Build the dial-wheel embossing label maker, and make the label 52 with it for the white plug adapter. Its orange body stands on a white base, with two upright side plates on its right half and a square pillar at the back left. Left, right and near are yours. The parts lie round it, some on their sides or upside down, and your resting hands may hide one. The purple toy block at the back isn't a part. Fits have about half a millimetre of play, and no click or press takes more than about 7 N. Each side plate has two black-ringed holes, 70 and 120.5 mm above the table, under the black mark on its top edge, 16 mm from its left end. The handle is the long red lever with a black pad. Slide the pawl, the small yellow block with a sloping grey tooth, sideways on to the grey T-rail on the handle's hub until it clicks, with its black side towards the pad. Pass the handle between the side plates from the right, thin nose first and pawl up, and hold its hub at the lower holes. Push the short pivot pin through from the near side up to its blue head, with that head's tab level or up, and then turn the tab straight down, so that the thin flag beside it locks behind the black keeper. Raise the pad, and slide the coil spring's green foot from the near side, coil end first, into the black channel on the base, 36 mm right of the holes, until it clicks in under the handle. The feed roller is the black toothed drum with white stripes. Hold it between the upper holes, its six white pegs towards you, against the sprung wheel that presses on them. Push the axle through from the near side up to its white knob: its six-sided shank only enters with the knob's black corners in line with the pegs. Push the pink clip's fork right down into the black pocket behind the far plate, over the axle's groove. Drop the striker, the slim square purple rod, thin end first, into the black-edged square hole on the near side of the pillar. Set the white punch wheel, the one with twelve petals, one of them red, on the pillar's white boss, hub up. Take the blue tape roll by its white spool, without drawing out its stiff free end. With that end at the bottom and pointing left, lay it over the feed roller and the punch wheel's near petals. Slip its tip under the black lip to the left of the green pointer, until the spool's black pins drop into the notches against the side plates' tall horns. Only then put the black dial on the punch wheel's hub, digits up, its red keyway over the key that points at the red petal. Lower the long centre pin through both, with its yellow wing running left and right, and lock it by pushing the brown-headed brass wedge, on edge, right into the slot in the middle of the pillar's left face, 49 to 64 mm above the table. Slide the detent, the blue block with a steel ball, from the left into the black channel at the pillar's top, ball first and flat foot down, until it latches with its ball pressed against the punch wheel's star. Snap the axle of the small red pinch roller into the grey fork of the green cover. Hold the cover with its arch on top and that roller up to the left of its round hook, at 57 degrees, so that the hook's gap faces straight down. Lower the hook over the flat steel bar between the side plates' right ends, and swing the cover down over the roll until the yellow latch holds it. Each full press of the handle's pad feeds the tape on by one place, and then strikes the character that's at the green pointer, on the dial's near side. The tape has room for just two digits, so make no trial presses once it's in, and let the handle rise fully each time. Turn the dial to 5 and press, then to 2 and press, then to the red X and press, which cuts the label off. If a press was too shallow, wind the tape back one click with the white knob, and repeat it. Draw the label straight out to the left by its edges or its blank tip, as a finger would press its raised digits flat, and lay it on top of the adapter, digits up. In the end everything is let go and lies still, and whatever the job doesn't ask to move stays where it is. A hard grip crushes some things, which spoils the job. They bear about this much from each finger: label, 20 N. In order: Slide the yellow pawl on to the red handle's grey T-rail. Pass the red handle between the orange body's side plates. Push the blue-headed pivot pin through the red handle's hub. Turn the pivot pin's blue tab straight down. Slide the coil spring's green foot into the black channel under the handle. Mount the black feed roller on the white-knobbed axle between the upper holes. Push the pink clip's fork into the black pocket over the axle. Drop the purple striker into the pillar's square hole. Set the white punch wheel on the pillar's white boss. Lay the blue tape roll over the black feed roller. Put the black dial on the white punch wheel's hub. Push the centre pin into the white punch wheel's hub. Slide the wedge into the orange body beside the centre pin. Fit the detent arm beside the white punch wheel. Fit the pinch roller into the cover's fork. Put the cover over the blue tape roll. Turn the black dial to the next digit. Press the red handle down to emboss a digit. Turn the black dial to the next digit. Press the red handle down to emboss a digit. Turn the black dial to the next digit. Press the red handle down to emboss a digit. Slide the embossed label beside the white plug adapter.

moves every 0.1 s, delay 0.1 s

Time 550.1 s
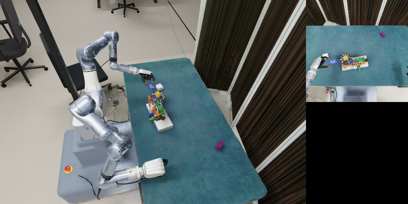C547 R509743354526575560587455519044e462681348 L494744521534552422591501541033e426663556

L512511526494498499500
L513515527493498498500
L511518526494498498500
L511519524496498499500
